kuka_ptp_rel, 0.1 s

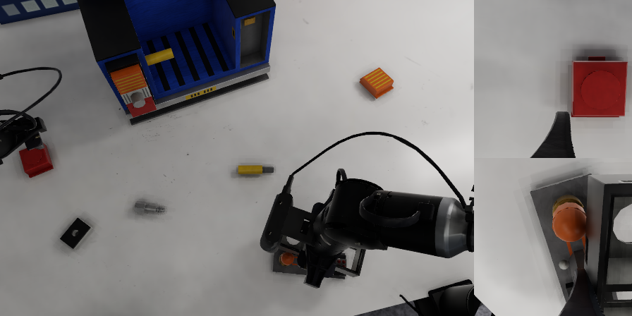R joints 54 91 -51 -1 54 0, 154 -81 59, 0 1 -100, 82 -57 -1, 52. L joints 11 111 -85 0 53 -1, 430 375 84, 23 6 -97, 19 -98 -1, 66. Camera 91 66 683, 36 -9 -93, -24 -97 0

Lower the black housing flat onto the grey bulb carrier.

R: PTP_REL {A1 0.01, A2 -0.05, A3 0.08, A4 0.00, A5 -0.06, A6 0.02}
R: GRIP(39.8)
L: GRIP(65.4)
